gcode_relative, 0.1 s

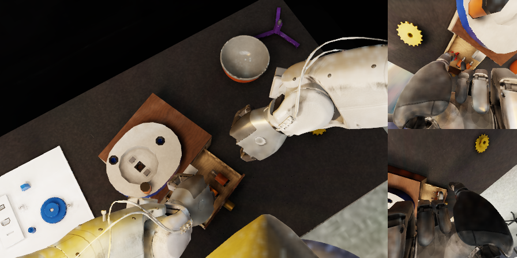R 352 -200 157, 27 -22 -94, -7 -97 21, 27, tips -43 -76 195, -40 -113 198, -22 -78 99, -2 -81 93, 16 -87 81. L 322 -14 84, 36 6 -93, 17 -98 0, 26, tips -43 78 190, -41 115 195, -20 79 100, 0 81 94, 18 85 83. Camera 222 31 955, 26 -15 -95, -50 -86 0

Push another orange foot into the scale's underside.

T1 G91 G1 X0.0 Y0.0 Z0.0 A0.0 B0.0 C0.0 S26.5
T2 G91 G1 X-0.1 Y0.1 Z-1.2 A0.0 B0.0 C0.0 S28.4
